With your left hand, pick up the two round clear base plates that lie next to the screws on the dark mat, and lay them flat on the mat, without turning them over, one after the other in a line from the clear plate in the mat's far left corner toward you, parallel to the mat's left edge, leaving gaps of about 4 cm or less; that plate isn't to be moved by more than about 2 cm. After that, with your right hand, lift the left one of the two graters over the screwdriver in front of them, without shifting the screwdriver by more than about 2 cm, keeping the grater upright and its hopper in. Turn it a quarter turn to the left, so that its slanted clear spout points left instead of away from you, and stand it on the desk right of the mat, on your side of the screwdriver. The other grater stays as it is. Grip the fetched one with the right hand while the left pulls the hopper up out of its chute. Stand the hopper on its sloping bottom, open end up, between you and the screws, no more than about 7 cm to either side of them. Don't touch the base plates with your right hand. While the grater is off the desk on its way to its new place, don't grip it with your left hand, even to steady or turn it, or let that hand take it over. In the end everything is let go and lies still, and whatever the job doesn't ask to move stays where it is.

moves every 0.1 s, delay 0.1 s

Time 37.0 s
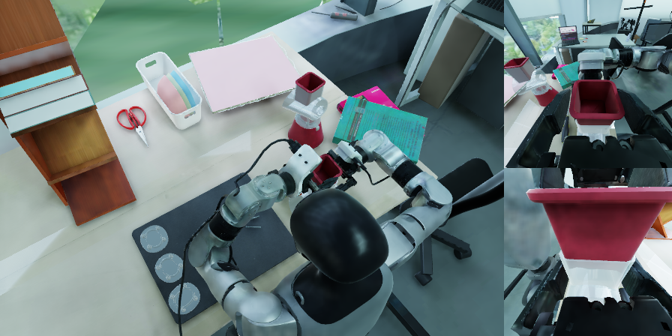C558 R533708369417518447446500584063e593696356 L537686374578529555557503418065e473695328

R501503504498503499490e502491501 L499467500498500497490
R501504504498503499490 L499477499498500498490
R502503504498504499490 L491490491498500498490
R501503504498504499490 L482495484498499498490
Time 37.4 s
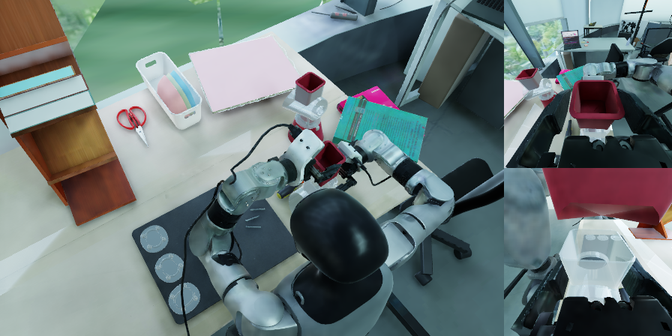C558 R533708369417518447446499584063e593694356 L536677375577529556558502419065e472689329

R501503504498504498490 L466500471499497498490
R501504504498504498490 L456502460499496499490
R501504504498504498519 L455519458499495501490e462516450
R502503504498503498519 L463535460498495503490e469523443
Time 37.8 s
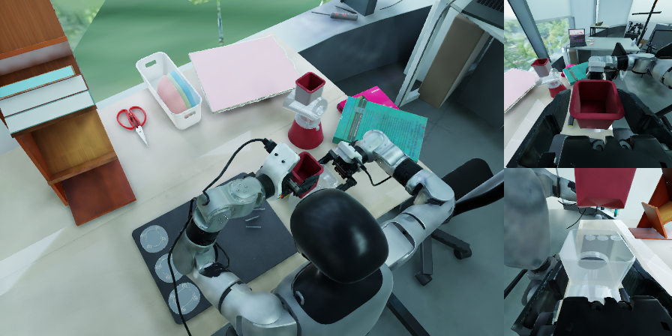C558 R533708369417518447446499584064e593694356 L522679367572529562565500424065e465693321

R502503503498503499519e501492501 L479553472497496505490
R502501503498502499506e501491501 L492560482497496506490
R511493509498505500500 L493566493498493507490
R519487515498509500500 L491570496498492509490e512538458
